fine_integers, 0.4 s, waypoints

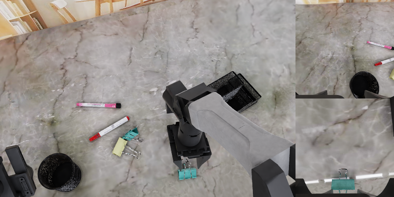R 246 -147 40, -19 2 -98, -14 -99 1, 47. L 302 250 195, 71 -1 -71, -1 -100 1, 74. Camera 147 1 742, 42 -12 -90, -27 -96 0
24551,-14673,3976,-31111,2262,3062,4683,30175,25003,19451,28949,-86,11946,7400

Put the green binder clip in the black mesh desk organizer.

24821,-14405,3652,-31070,2430,2537,4612,29997,25077,19791,28942,-28,12081,7400
